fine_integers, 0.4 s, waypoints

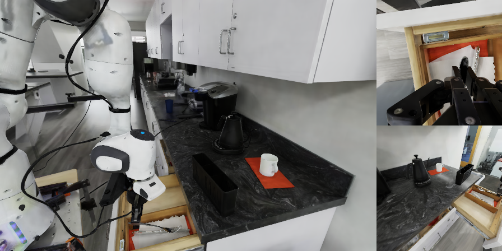R 288 -75 172, -13 5 -99, 41 91 0, 12. Camera 188 -570 724, 50 79 -36, 85 -53 1
28795,-7516,17170,-6320,-29394,-403,1241

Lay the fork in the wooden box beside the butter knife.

29680,-7893,16449,-6133,-29303,-428,39
